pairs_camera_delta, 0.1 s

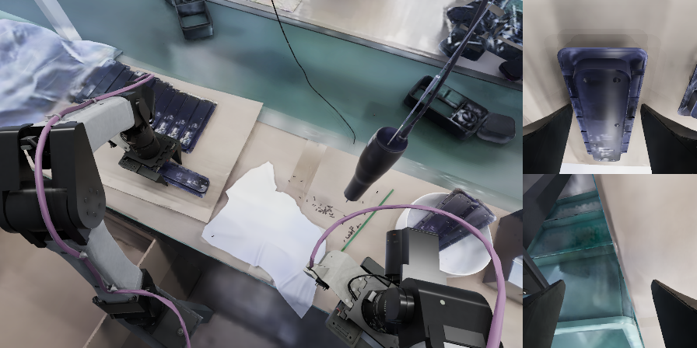R 199 262 514, -6 40 91, 63 -70 35, 83. L -240 -7 766, -6 42 91, 41 -82 40, 66. Camera 703, 0 -44 -90

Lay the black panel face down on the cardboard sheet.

R: position x=+0 y=+0 z=+0 rotation rx=+0.0 ry=+0.0 rz=+0.1 grip=+1 | L: grip=+5
